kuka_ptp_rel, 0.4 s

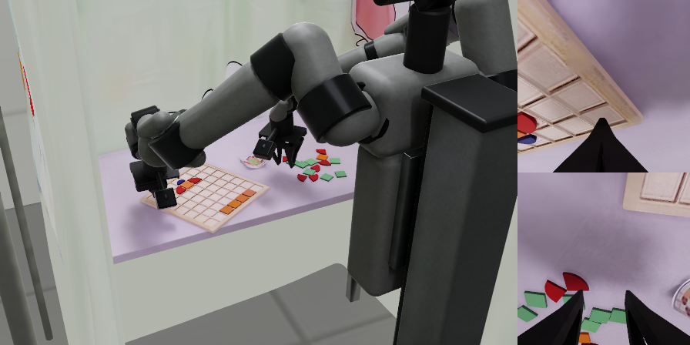R joints -62 18 -81 -76 -18 22 -68, 473 -47 50, 1 -12 -99, 85 53 -6, 34. L joints -36 37 -37 -71 -115 -53 -12, 539 274 18, 36 -3 -93, 9 100 0, 0. Camera -724 656 867, 76 -40 -52, -46 -89 0

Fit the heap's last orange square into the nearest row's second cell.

R: PTP_REL {A1 0.05, A2 6.44, A3 3.06, A4 3.18, A5 -0.06, A6 -12.71, A7 1.95}
R: GRIP(34.7)
L: PTP_REL {A1 0.18, A2 0.56, A3 -0.05, A4 -0.91, A5 0.46, A6 0.51, A7 -0.38}
